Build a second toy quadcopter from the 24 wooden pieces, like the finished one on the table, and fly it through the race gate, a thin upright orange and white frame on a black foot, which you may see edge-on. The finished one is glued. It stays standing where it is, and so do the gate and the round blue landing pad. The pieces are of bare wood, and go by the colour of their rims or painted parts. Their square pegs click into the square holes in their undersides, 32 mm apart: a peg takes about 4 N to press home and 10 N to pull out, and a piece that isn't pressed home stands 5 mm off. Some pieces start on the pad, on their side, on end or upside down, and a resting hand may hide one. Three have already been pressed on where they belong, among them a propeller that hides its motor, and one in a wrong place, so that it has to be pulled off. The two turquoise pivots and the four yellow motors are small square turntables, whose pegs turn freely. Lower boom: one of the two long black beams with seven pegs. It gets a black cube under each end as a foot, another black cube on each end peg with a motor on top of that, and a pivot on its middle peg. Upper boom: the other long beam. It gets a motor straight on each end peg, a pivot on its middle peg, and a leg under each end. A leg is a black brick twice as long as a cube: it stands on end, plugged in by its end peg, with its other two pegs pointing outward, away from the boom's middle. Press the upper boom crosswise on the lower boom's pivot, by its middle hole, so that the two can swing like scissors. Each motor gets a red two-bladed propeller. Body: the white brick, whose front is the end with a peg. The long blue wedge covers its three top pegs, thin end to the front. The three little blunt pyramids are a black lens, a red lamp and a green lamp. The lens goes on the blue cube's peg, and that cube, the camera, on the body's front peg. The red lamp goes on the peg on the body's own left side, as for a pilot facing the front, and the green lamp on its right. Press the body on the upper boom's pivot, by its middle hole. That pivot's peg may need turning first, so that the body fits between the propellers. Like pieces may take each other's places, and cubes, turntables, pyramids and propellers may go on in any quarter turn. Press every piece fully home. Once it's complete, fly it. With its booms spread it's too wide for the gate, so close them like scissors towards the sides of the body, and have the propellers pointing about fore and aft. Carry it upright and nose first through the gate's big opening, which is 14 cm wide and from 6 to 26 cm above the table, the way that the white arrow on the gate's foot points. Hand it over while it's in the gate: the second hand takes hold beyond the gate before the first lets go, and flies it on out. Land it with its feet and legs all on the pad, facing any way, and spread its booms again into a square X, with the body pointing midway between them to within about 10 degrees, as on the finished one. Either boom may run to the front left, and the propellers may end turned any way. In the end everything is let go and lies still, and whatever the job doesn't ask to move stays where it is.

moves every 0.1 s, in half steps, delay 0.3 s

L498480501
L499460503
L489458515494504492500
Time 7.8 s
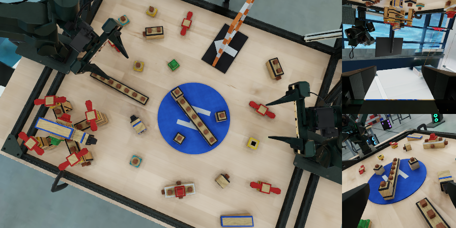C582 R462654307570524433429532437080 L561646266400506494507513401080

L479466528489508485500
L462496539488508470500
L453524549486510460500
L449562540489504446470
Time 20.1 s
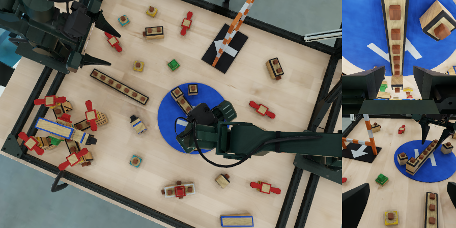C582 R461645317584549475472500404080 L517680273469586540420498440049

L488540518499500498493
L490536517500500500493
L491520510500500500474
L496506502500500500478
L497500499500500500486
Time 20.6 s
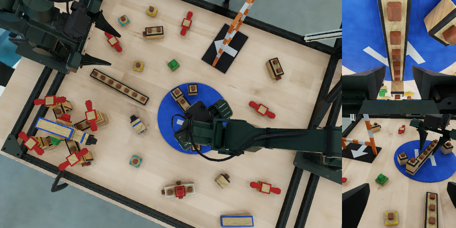C582 R461645317584549475472500404080 L515685275469586540420499440047

L499500498500500500490
L500500500500498500490
L498500501500498500490
hold
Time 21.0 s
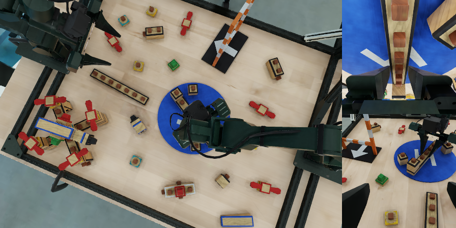C582 R461645317584549475472500404080 L514688276469586540420499440031

hold
L500480500
L500460500
L499432498
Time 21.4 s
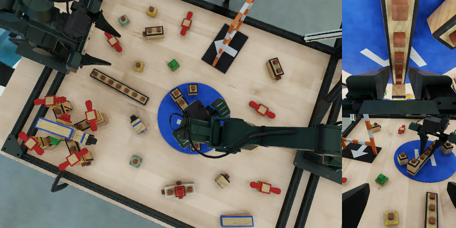C582 R461645317584549475472500404080 L514688276469586540420499440031

L502420499501502502490
L502432499498518501490
L502454499493534499490
L503476501493554499490
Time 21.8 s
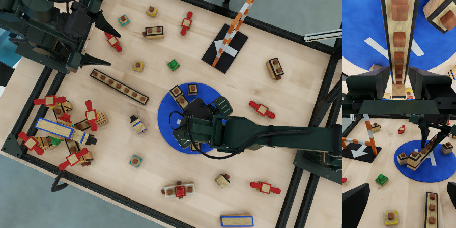C582 R461645317584549475472500404080 L514681276469586540420499440031

L504492500497568499490
L504502500503564501490
L503506497503552501490
L501518497503530501490
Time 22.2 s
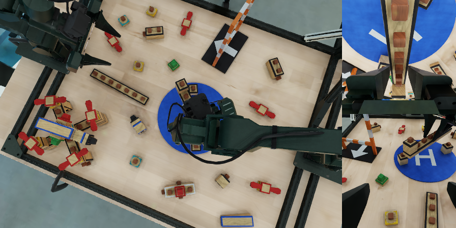C582 R461645317584549475472500404080 L514670276478588543409498458031

L500530500503518501490
L500522500502506499490
L500508500
hold
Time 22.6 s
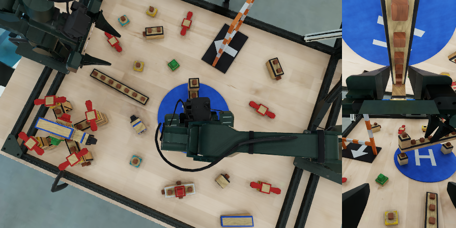C582 R461645317584549475472500404080 L515673276496587550400498495031

hold
hold
L503504503502500499490
L507506506506500498490
